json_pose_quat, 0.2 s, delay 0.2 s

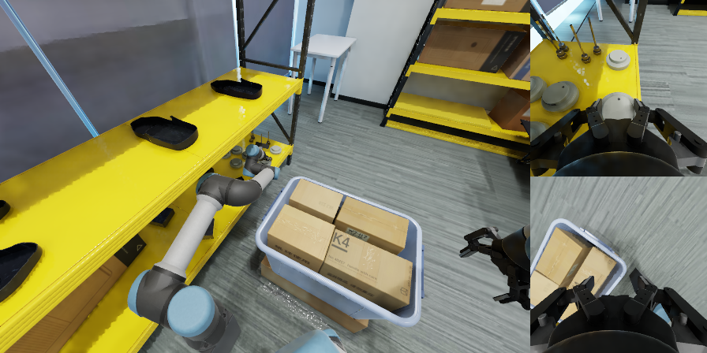R 363 -341 12, 1 1 -100, -81 -59 -1, 85. L 968 552 -464, 67 6 -74, 9 -100 0, 63. Camera -18 5 487, 62 34 -71, 49 -87 1
{"right": {"position": [0.363, -0.341, 0.012], "rotation": [0.006, -0.891, 0.455, -0.004], "gripper": 0.085}, "left": {"position": [0.968, 0.552, -0.464], "rotation": [0.015, -0.931, -0.042, -0.363], "gripper": 0.063}}

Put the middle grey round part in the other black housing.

{"left": {"position": [0.969, 0.555, -0.455], "rotation": [0.016, -0.929, -0.041, -0.368], "gripper": 0.023}}
